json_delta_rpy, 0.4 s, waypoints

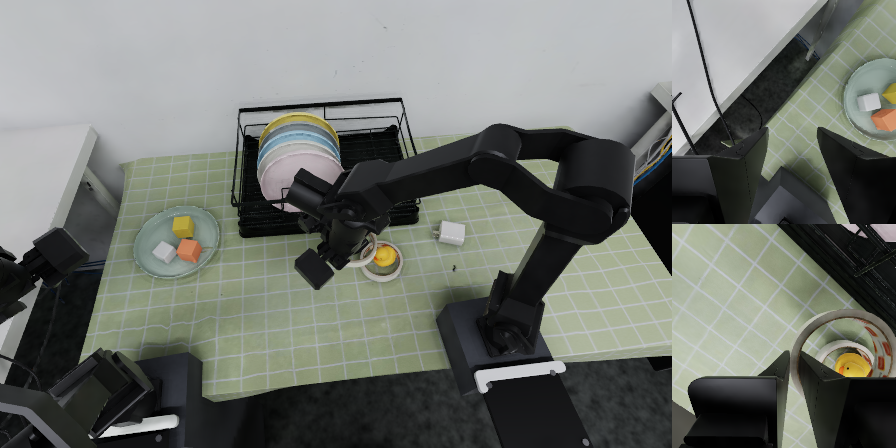R 197 -57 87, 15 10 -98, 57 -82 1, 6. L 164 420 189, 26 22 -94, 62 -79 -1, 44. Camera -125 2 711, 54 -9 -84, -17 -98 -1

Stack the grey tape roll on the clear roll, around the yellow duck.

{"right": {"position": {"x": -7.4, "y": -59.6, "z": -13.6}, "rotation": {"roll": 0.0, "pitch": 0.0, "yaw": -1.5}, "grip": 0.00}, "left": {"position": {"x": 0.1, "y": 0.0, "z": 0.1}, "rotation": {"roll": 0.0, "pitch": 0.1, "yaw": 0.0}, "grip": 0.52}}
